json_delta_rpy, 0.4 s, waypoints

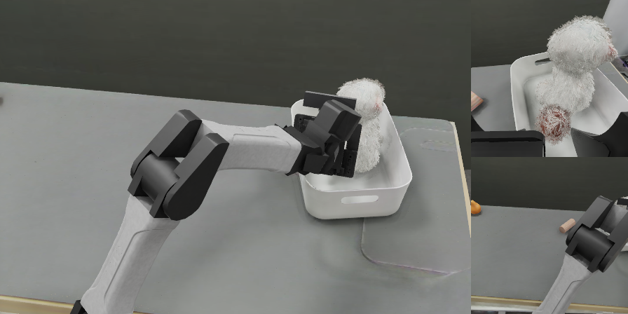R 498 277 95, 45 73 -52, 85 -52 1, 72. Camera 61 -566 966, 21 70 -68, 96 -29 0

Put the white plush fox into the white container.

{"arm": {"position": {"x": -27.3, "y": -50.4, "z": 71.6}, "rotation": {"roll": 1.3, "pitch": -2.1, "yaw": 0.6}, "grip": 1.00}}
